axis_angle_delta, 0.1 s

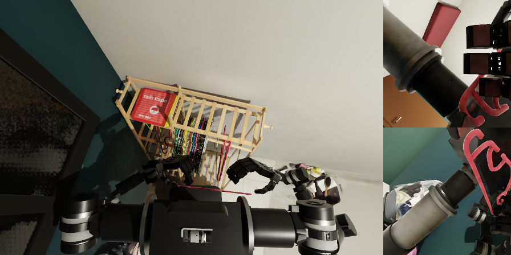R 161 -283 310, -68 36 64, 30 93 -20, 100, tips -33 86 166, 24 193 214, 20 220 190, 20 239 159. L 171 82 296, -78 -14 61, -8 99 13, 28, tips -22 -99 156, -26 -147 162, -41 -143 118, -39 -160 92. Camera 74 8 1368, 37 2 -93, 3 -100 -1

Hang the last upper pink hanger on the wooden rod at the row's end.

right position: -0.2 0.3 0.2; rotation: -0.61 -0.52 0.60 0.8; gripper: 8.3; thumb: 0.2 0.2 -0.1; index: -2.4 -1.7 -1.4; middle: -2.5 -1.8 -1.4; ring: -2.4 -1.8 -1.2
left position: 0.0 0.0 0.0; rotation: -0.06 0.62 -0.78 0.1; gripper: 2.7; thumb: 0.0 0.0 0.0; index: 0.0 0.0 0.0; middle: 0.0 0.0 0.0; ring: 0.0 0.0 0.0
